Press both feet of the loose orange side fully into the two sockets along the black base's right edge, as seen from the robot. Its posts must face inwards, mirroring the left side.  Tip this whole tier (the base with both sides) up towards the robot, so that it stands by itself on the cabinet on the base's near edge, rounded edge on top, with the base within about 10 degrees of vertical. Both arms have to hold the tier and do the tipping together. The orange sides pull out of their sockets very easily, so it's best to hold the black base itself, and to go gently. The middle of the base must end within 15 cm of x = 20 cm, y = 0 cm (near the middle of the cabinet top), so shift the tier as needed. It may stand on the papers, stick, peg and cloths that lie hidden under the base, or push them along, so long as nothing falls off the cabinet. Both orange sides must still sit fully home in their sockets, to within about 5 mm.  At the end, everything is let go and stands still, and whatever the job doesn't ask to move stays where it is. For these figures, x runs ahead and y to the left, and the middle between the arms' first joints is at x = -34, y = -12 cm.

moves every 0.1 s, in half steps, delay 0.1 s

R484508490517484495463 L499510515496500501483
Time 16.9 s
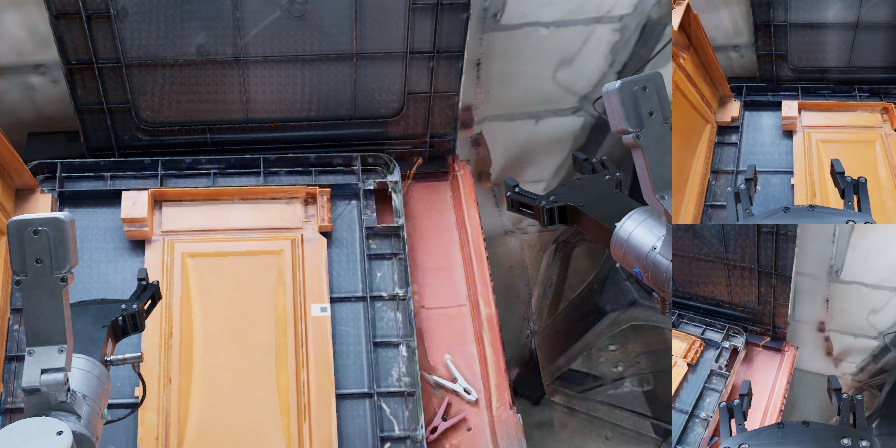C563 R549676353466557575592502540071e607668236 L443678324489557581599500513071e452670199

R468516482532468488464 L498520529490502498484
R460542464541456481475 L495528543488504498489
R452546461548448479493 L494530551486504497500
R451554454546446479500 L496532552485502499500
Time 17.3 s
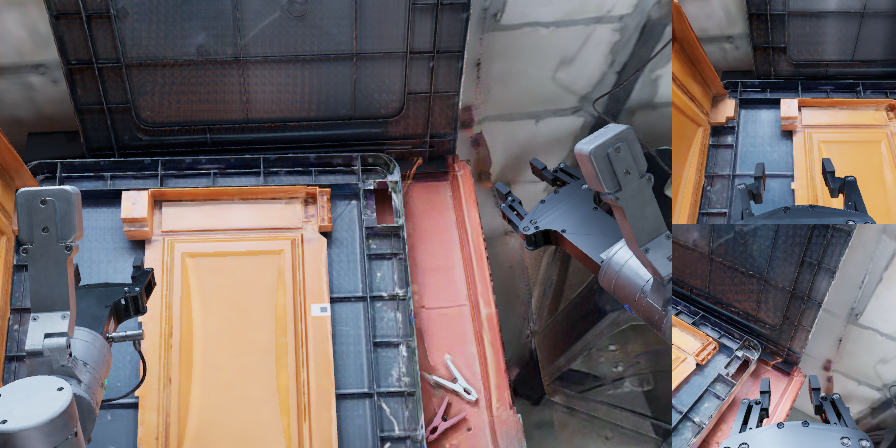C563 R540678349448535578575476562035e621661234 L442684331491565576599500511055e450670208

R451548459548448479500 L497530554486502497500e469484567
R452546461550448480500 L495532554484504496500e463478565
R452544463552448481500 L485530552485504501500
R452540468552448481500 L493530553485504499500
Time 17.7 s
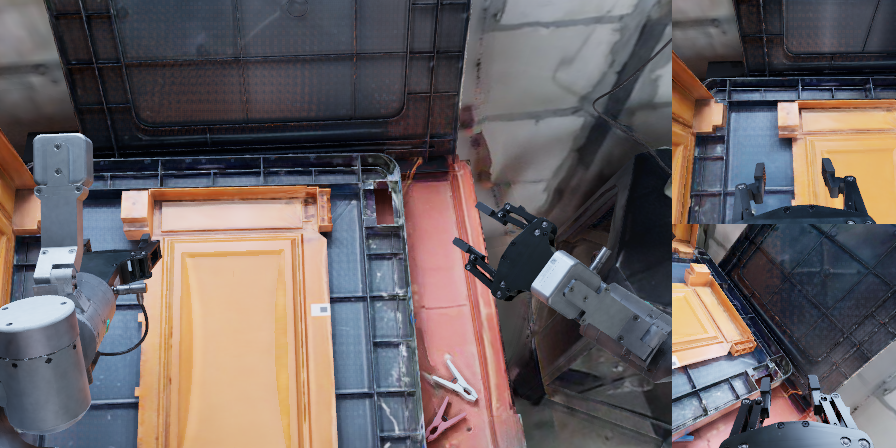C563 R529686340423516562542441569035e628655239 L441691341494573568600499509055e445667222

R452538469552448481500 L496532552485504499500
R450534473552448481500 L492532552485502501500
R450532473551450483500 L494532551484502498500
R449528475552450485500 L498524542488504498500
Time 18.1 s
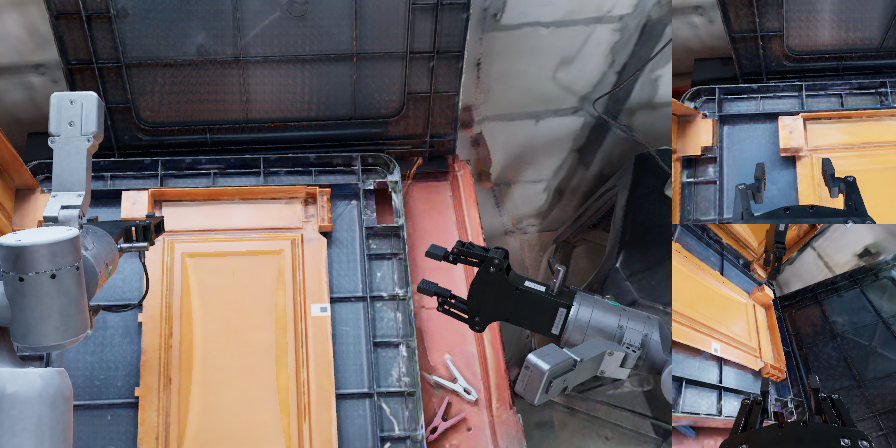C563 R518694332406510532507413549035e624657251 L440698351497580559600499507055e442661234

R448528474552448485500 L495514532492502499500
R448526474552448485500 L496508518
R448526474552448485500 L500500506e481484506
R454520481543458486500 Le477486498
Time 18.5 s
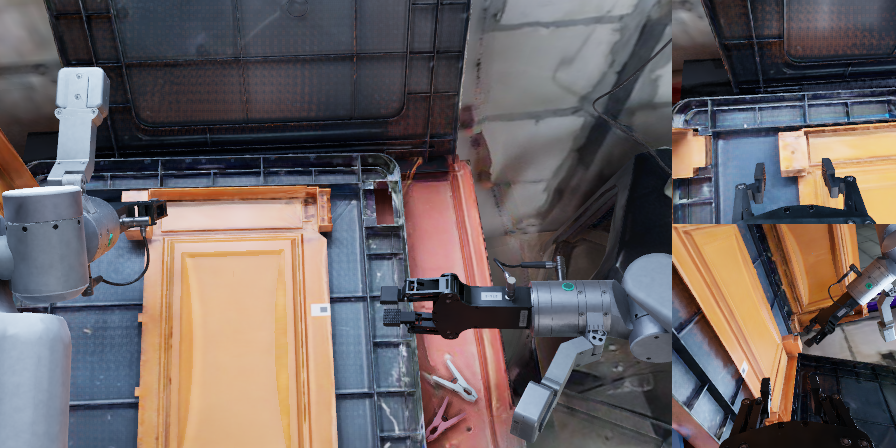C563 R508702324401517497483402509035e615659264 L441700355499582557600497506055e440657241

R462512486536466490500e479474569 L489500500
R479506492518482496500e492478544
R497502501505496498500
hold
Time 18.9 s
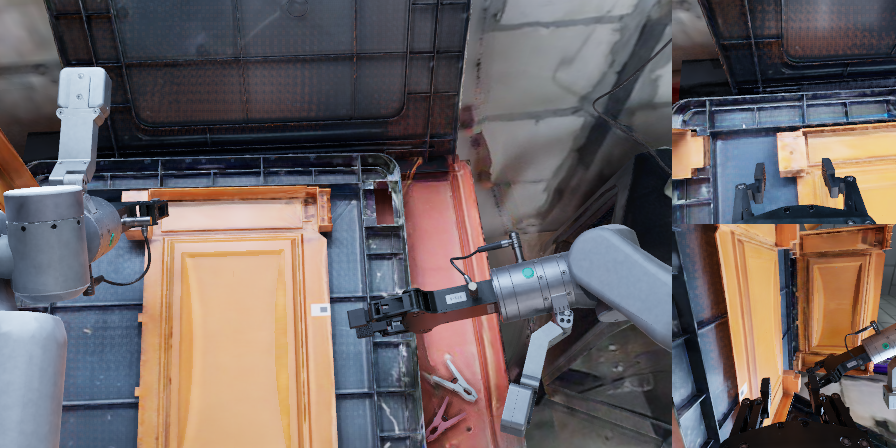C563 R503703322403522486479403491035e611656274 L440700355498583556600498506055e438656241

hold
hold
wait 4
L500514511
L501528522
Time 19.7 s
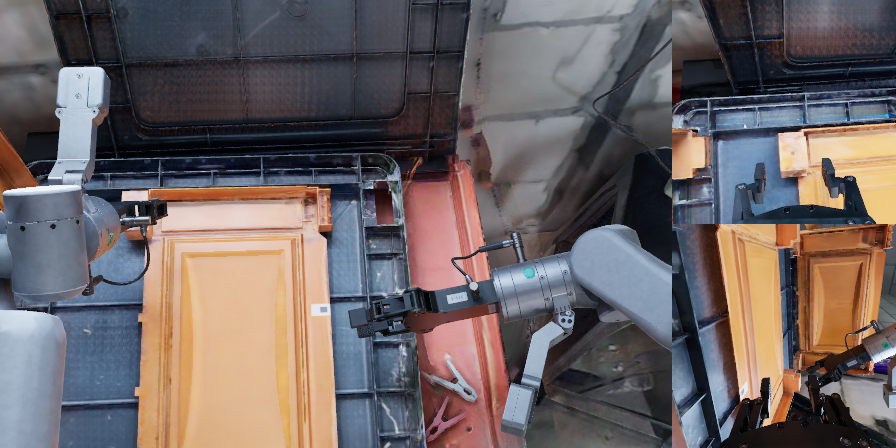C563 R503703322403522486479403491035e611656274 L439701356498582557600498506055e438655242

L500534523497500501500
L502532524
L502522518
L502516511e491486512
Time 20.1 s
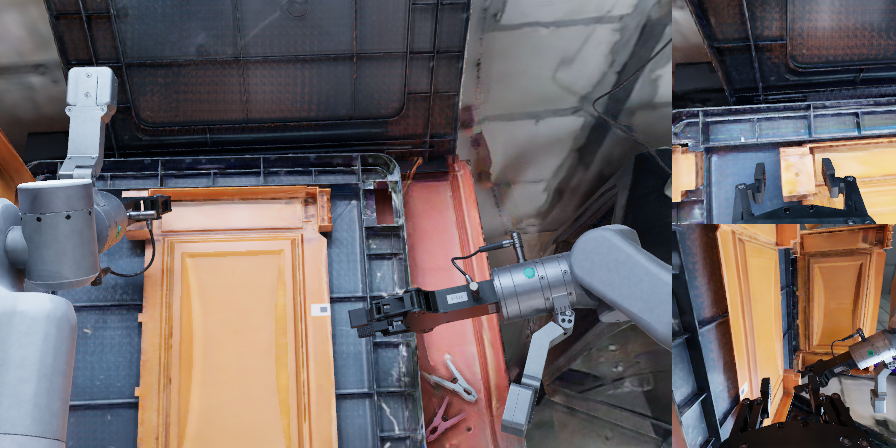C563 R503703322403522486479403491035e611656274 L439708361497583556600499507055e439653245

L502508505e489488507
L494502500
hold
hold
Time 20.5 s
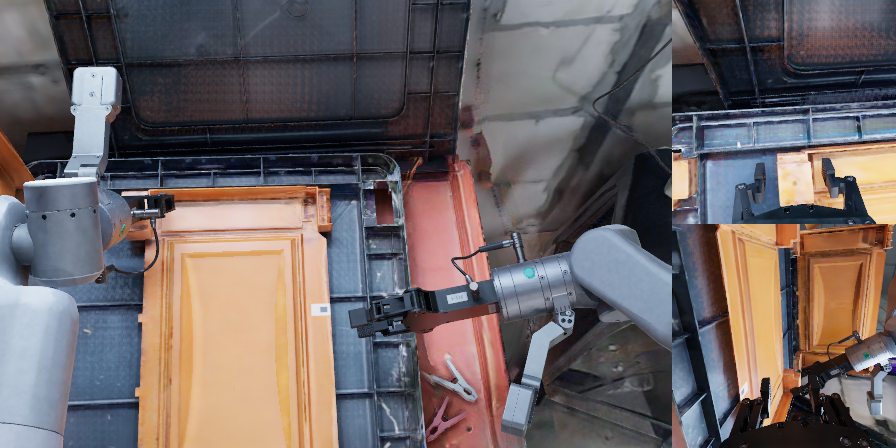C563 R503703322403522486479403491035e611656274 L440709362497583556600499506055e438652246

hold
L500500500499500502460
L500502500499500502460
L500502500499500502460
L503502499500500500471
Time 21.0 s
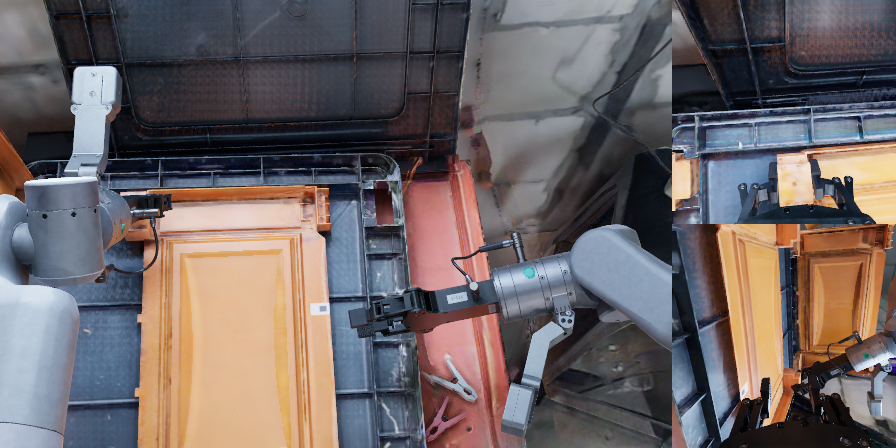C563 R503703322403522486479403491035e611656274 L439708362497583556600500506030e437652246

L503498499500500494471
L503496499500500487471e482488498
L501494498501500481490e475482497
L497490501501500481490
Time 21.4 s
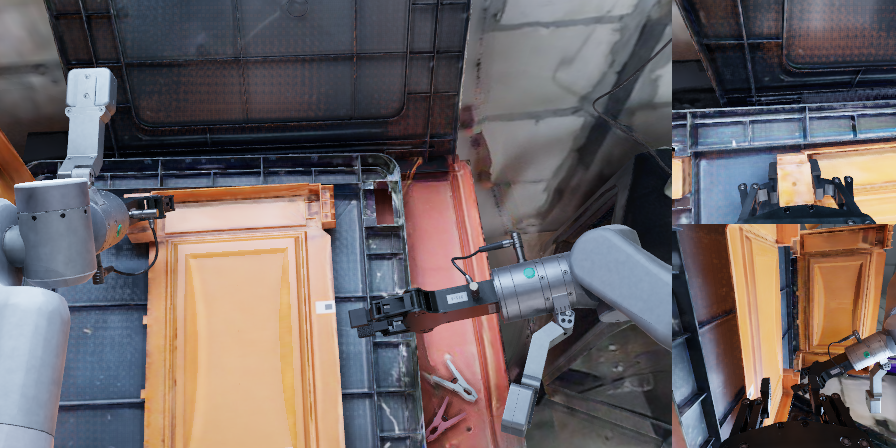C563 R503703322403522486479403491035e611656274 L440708361504583556599491506030e436651246

L501492503502500477490
L503492503503500475490
L497494501502500484490
L499494504502500490490
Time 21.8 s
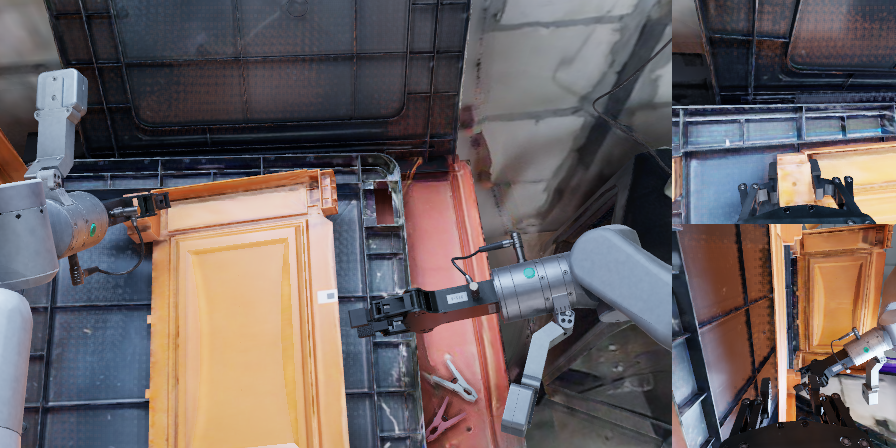C563 R503703322403522486479403491035e611656274 L440708361516581556597477506030e433649245

L503494503502500494490
L501496503e492492499
L503496503e492492499
L501496503
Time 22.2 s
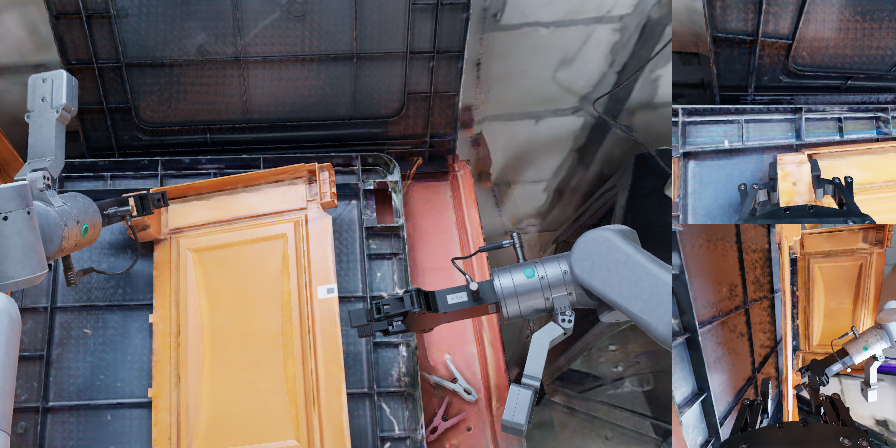C563 R503703322403522486479403491035e611656274 L440708361518581557596474506030e432648245

L501494503
L502496501
L504496501
L506496502
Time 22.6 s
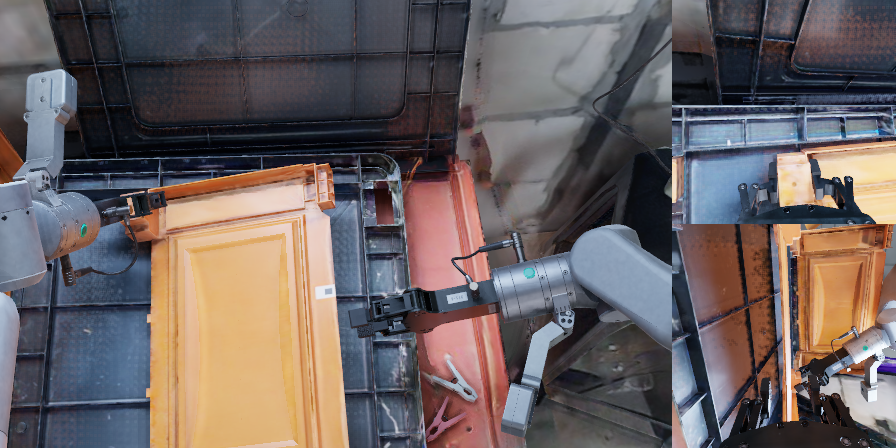C563 R503703322403522486479403491035e611656274 L440708361518581557597475506030e432647245

L506496502
L506496502
L506496502
L504496501
L504498501
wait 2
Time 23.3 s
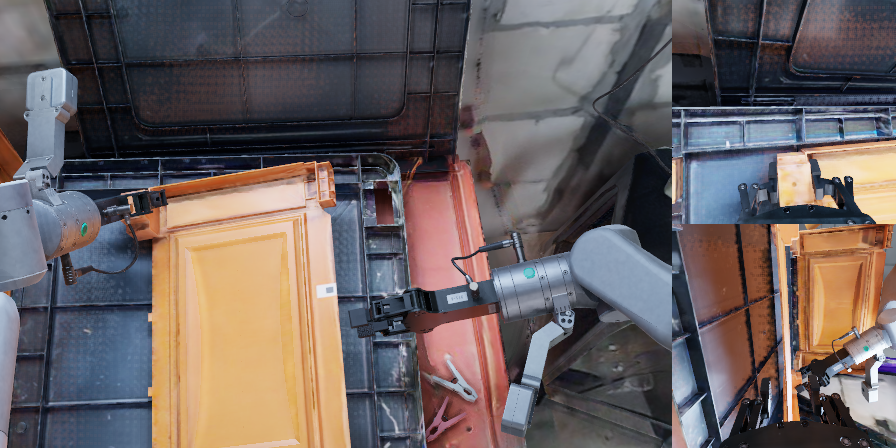C563 R503703322403522486479403491035e610657274 L440707361518580557596474506030e432647245

hold
R483508500
R464514500500498500500
R452512497
R451508501502498501500
R464508500e477496521
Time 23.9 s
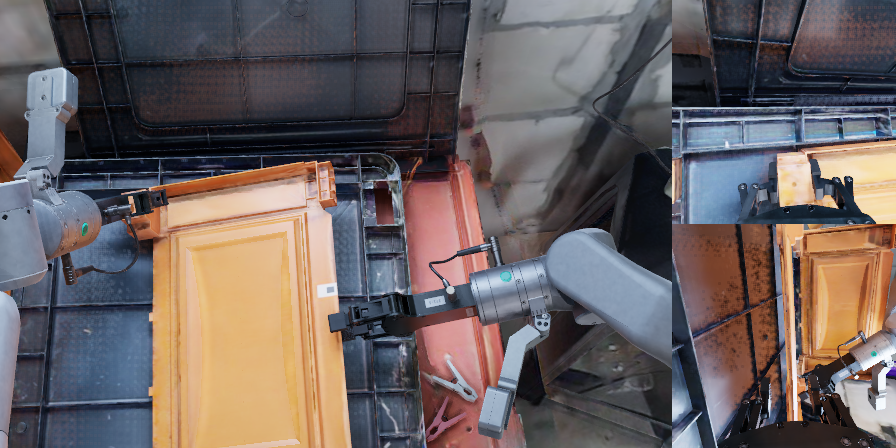C563 R496706322404523486479403491035e606658275 L440707361518580557596474506030e432647245

R477504500e486492520
R493504502
R497500503
R497496501
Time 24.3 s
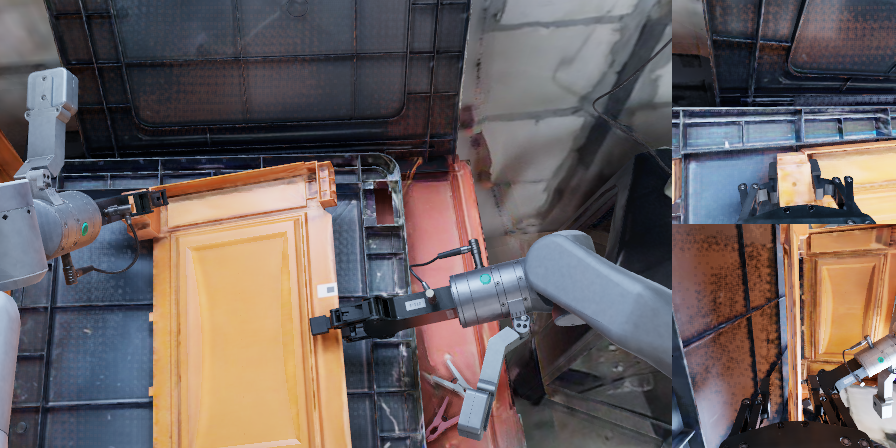C563 R493707322404523485478403490035e603657278 L440707361518580557596474506030e432647245

R496496501
R496496501
R497496501
R497496501
R497496501
R497496501
R497496501
R497498501
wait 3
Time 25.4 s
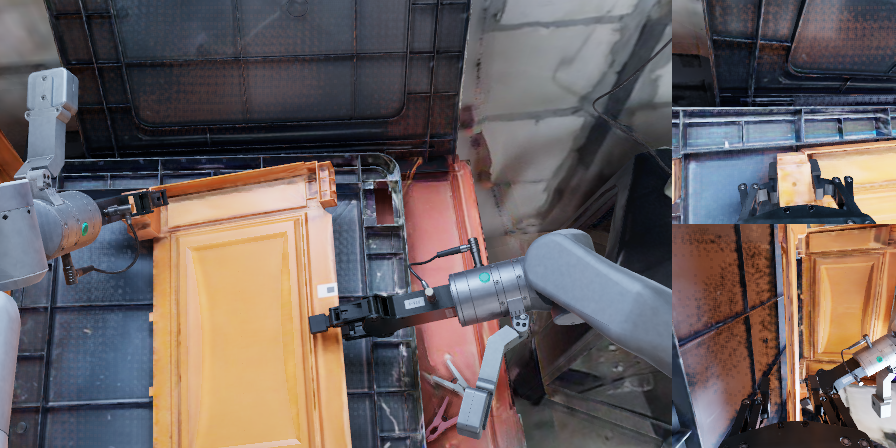C563 R493707322404522485479403490035e603657278 L440707361518580557596474506030e432647245

R498500499500498500465
R498500499500498500465
R498500499500500500478
R501500498500500500495
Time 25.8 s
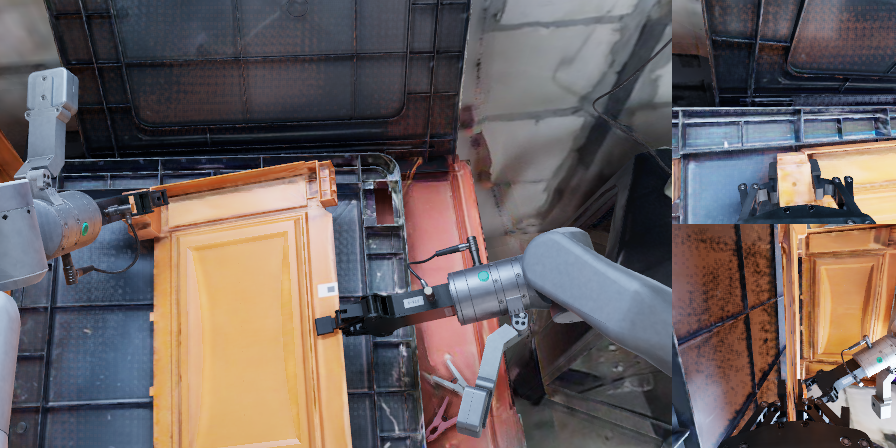C563 R493707322404522485479403490006e603657278 L441707361518580557596474506030e432647245

R501500498500500500495
R500500500500500500495
R498500499 L498500499500500500525
L499500502500500500525
R499486497500500494495 L490466475500500500521
R499472496500502487495 L482432451500500500506
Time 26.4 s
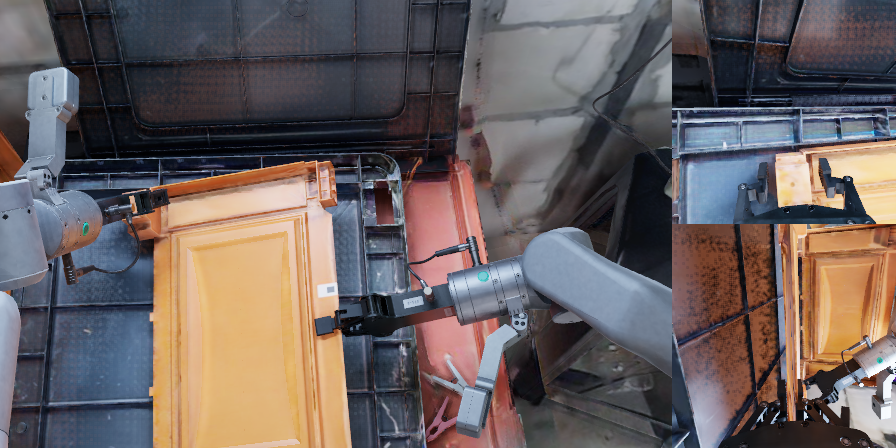C563 R492706322404525485476403490006e604656278 L441704360519580557596473505053e429647243

R501440496503502475495 L488422440505512504500
R502418494503504467495e550468510 L510426438509526505500e434464435
R508404495506502462495e549454524 L526440441512536507500e430446440
R512402491506500462495 L532452448516542510500
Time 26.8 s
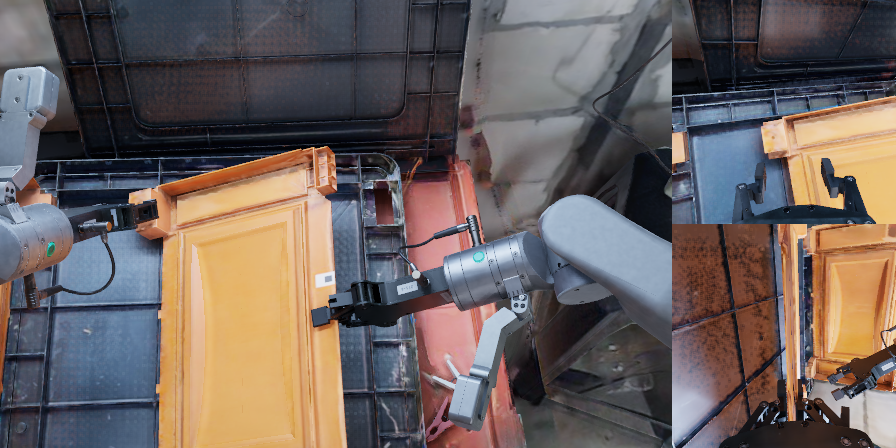C563 R493694321412546488455411491006e611652279 L443689348527577558596475487054e420643232

R519404494506502462495 L541464453516544508500
R526410499507502464495 L541468458514544507500
R535420502507502464495 L540474459514544507500
R542424502507502464495 L542474462517544506500
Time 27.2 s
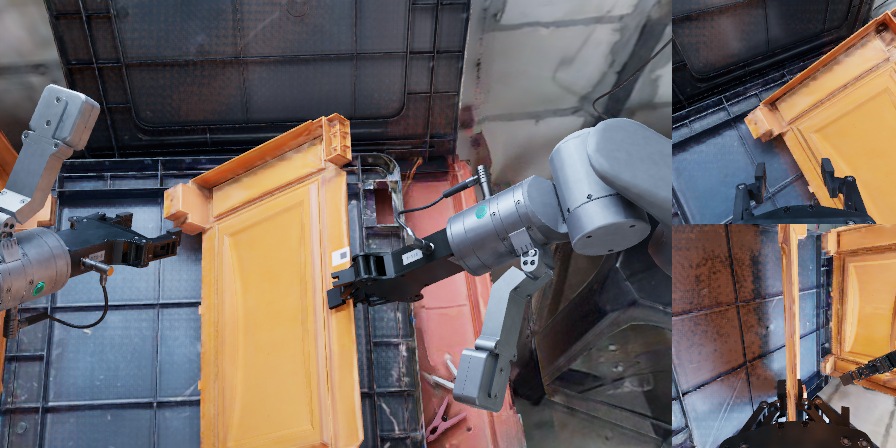C563 R499678320429570490431429491006e614642287 L454681339544571555587483453054e412634225

R547432505507502464495 L542480462514544507500
R547438506507502464495 L543482463514544507500
R547450506505504463495e495414547 L543482463517544506500
R542456507505504463495e504370553 L542484460517542506500
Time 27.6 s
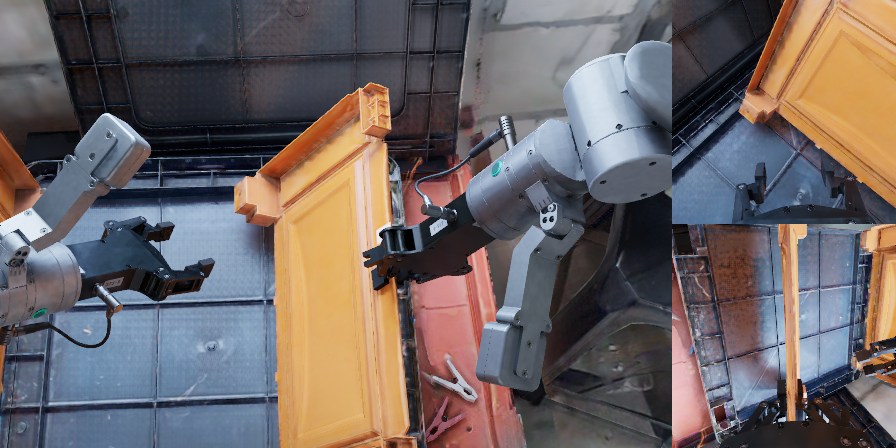C563 R509667319451587492414450492006e614627296 L464677330558567546566494425054e409629223

R546472513508502460495 L542486460515542505500
R543478518508504460495 L543488458515544505500
R535488515506504460495e462358529 L542490460517544506500
R529492515508502460495 L544492461517544506500
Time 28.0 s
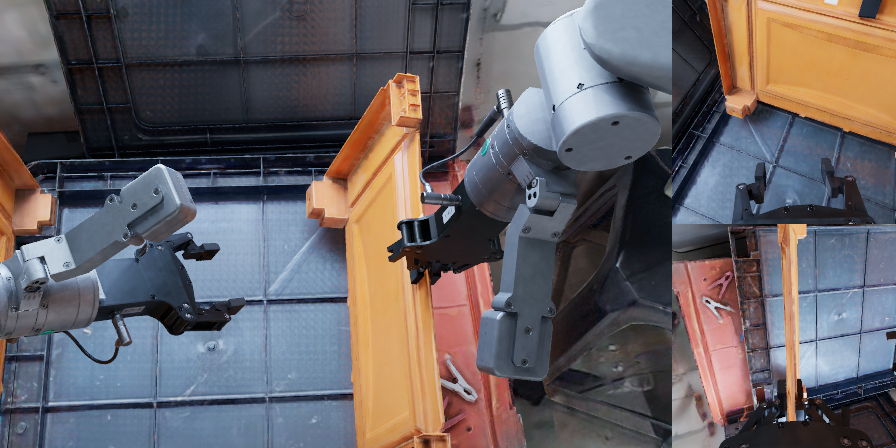C563 R518664320478597495403477493006e610603304 L474674321569565533538506408054e409627224

R522496515507502469495 L538494467513536505500
R516498510504502476495e456426503 L529496472509528503500
R508498507502502488495e475456499 L514498486505514504500
R502494507
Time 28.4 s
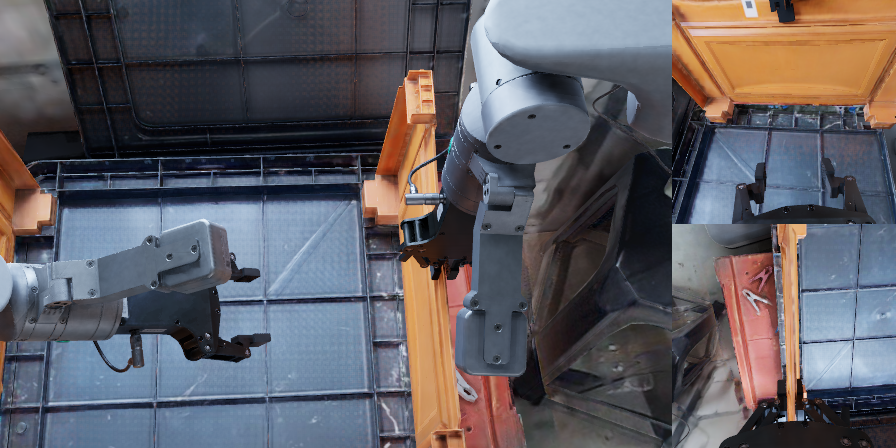C563 R521664321495600498400495494006e602587306 L480674315573565523518514403054e409627225

hold
hold
hold
R500506500
R500514500503500499495
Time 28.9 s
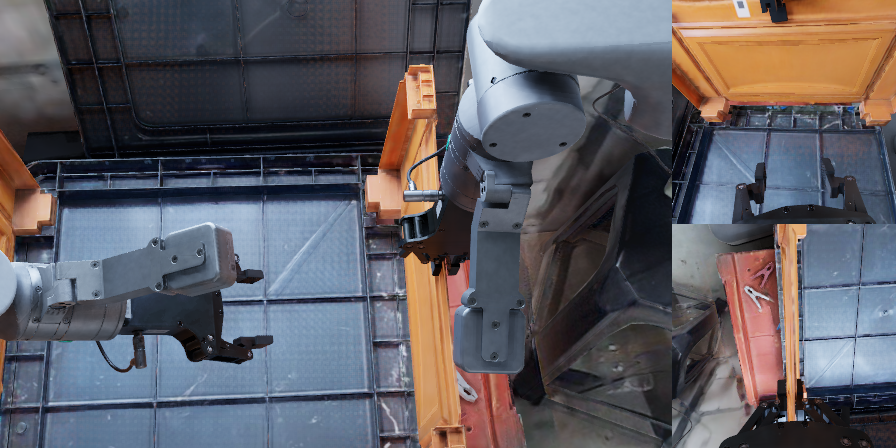C563 R521663322495600498400495494006e601584306 L480673315573565523518514403054e409626225

R500522500e490478498
R499520497e487468495
R501508503
R500506500
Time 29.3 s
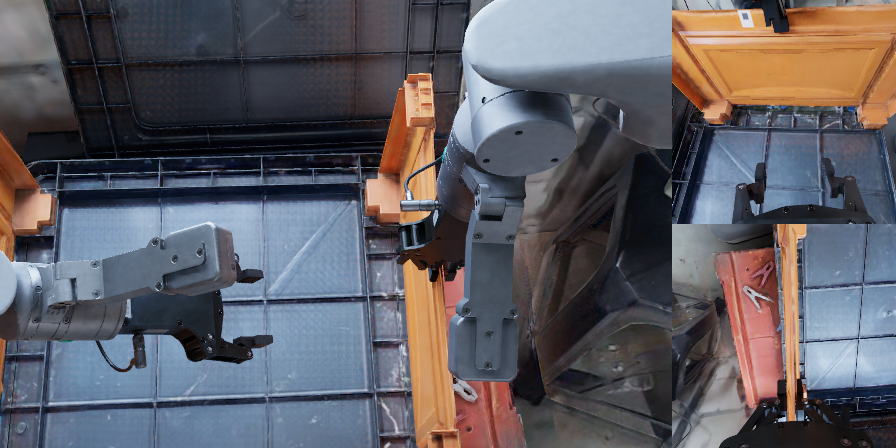C563 R521667322495600499400495495006e600582306 L480673315573565523518514403054e409626225

R498508499
R500510500
R500510500
R500510500
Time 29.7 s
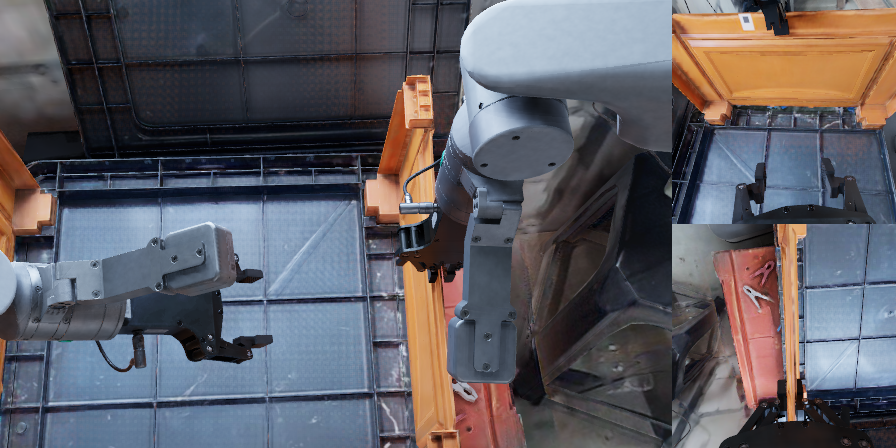C563 R521668322495600499400495494006e599582306 L480673315573565523518514403054e409626225

R498510499
R498510499
R500508500
R499510502
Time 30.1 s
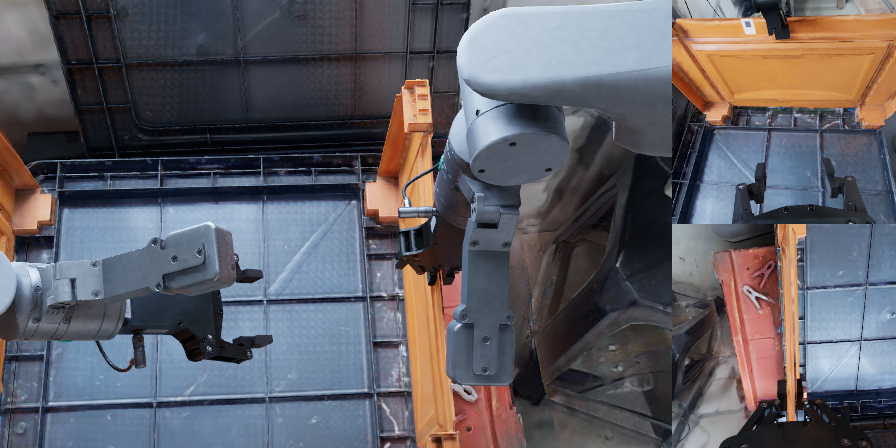C563 R521670322495600499400495494006e599583306 L480673315573565523518514403054e409626225

R499510502
R500512500
R498514499
R498514499
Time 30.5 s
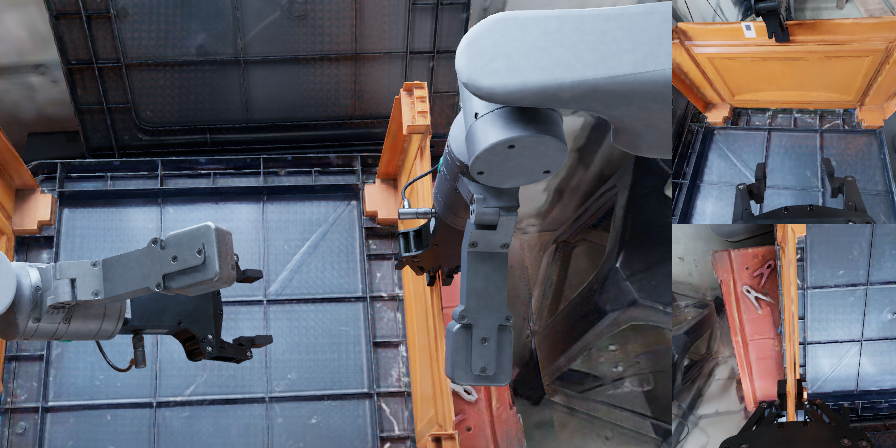C563 R520671322495600499400495494006e599583306 L480673315573565523518514403054e409626225

R500512500
R500514500
R499512497
R499512497
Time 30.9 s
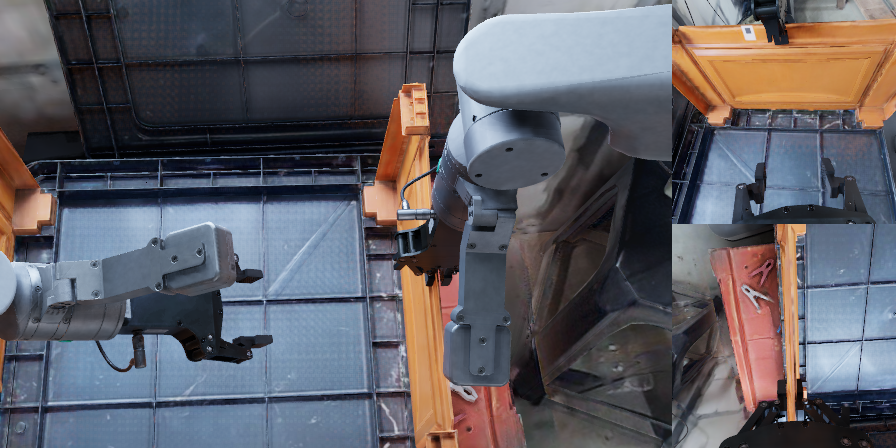C563 R520672322495600500400495494006e599583306 L480673315573565523518514403054e409626225

R499512497
R499512496
R500500500
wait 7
R498502487502502501495
R496504475503504499495
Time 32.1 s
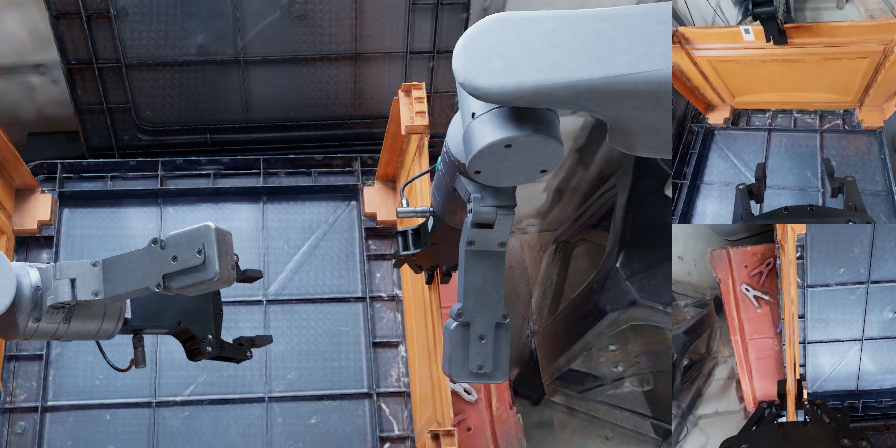C563 R520671322495600500400495495006e598582306 L480673315573565523518514403054e409626225

R494504457503506499495e490468492
R495504445502508501495e486458491
R496504441503506499495
R498504442503508497495
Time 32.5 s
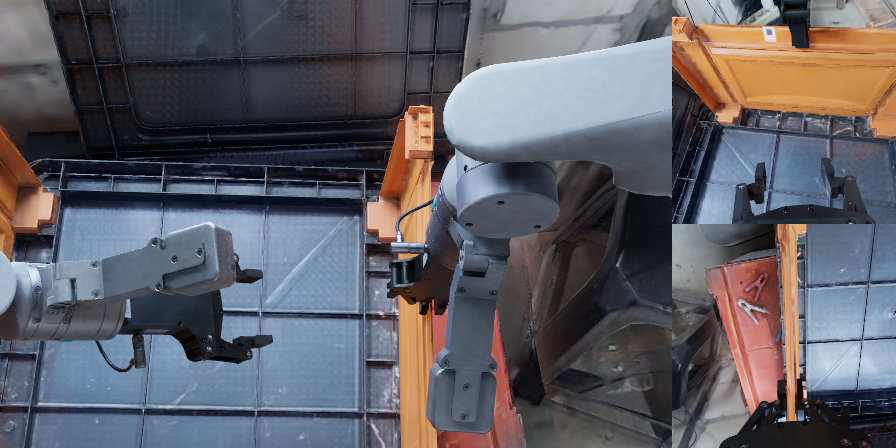C563 R519672313495600503400495501006e597577305 L480673315573565523518514403054e409626225

R497508439503508497495
R495508443503506499495e477474494
R500504460e479468492
R503502469501500496495
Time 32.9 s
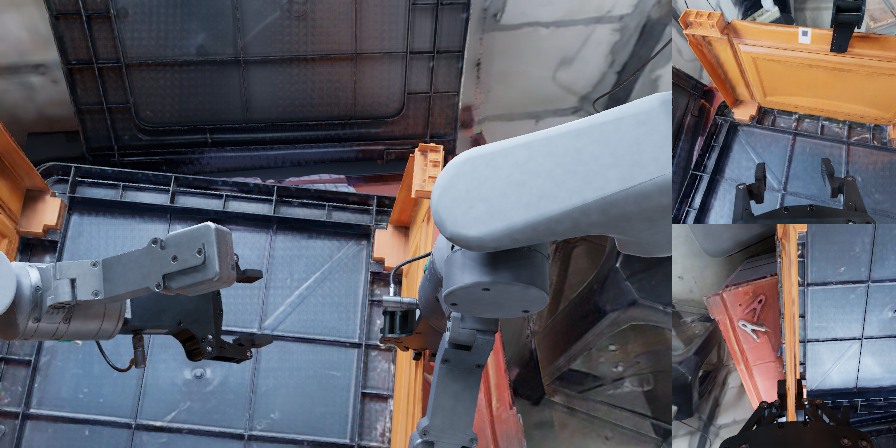C563 R517672303495600505400495507006e594574304 L480673315573565523518514403054e409626225

R501504468503502497495
R501506468501502498495
R502508471498502499495
R503508475e484486496
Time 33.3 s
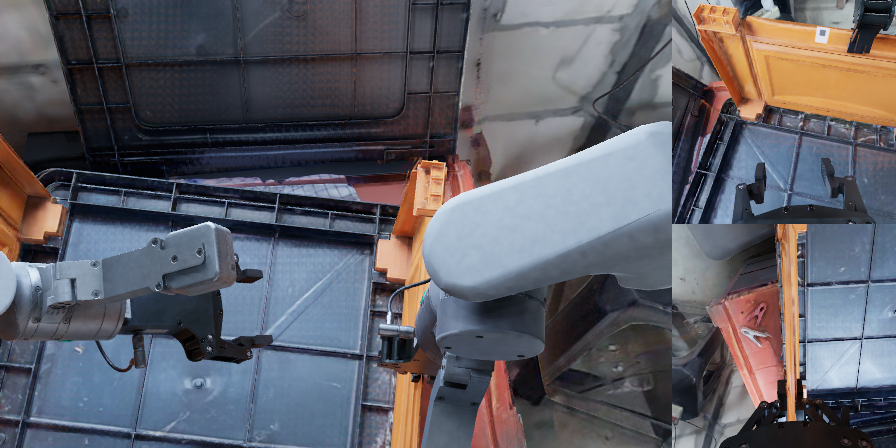C563 R517672299496600507401495510006e591571304 L480673315573565523518514403054e409626225

R502506477499500497495e483482494
R503508480501500496495
R504508478
R504508476499502497495
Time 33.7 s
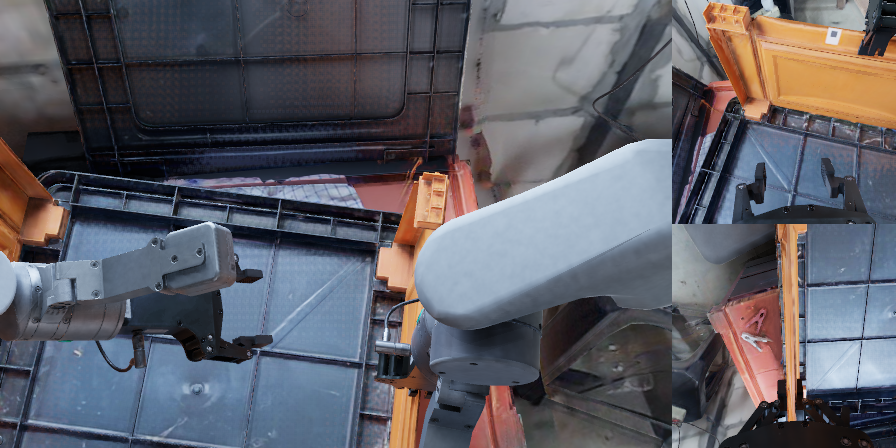C563 R516673296496600508401496511006e589569303 L480673315573565523518514403054e409626225

R503508480
R504510482e492498499
R502508488
R505506491
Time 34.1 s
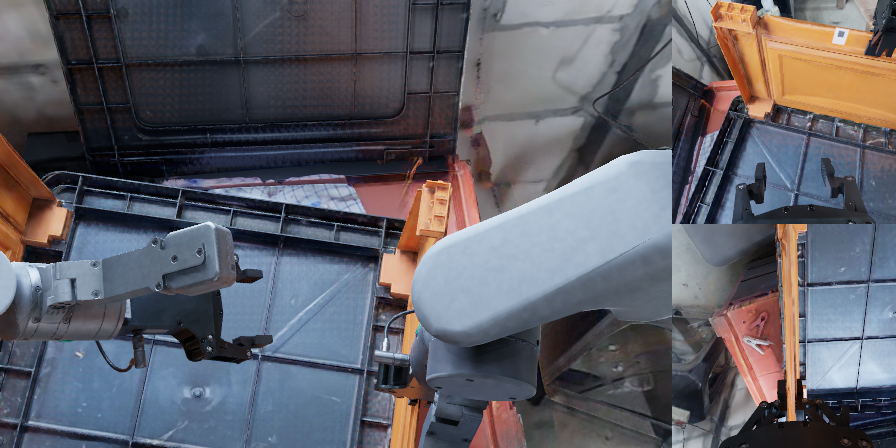C563 R516673295497600508401496512006e588569303 L480673315573565523518514403054e409626226

R500500500500500500495
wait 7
R500502500500500500540 L498506510501502504500
R500502500500500500540 L496510522500502511500
R499480496500500500540 L498516535501504520500
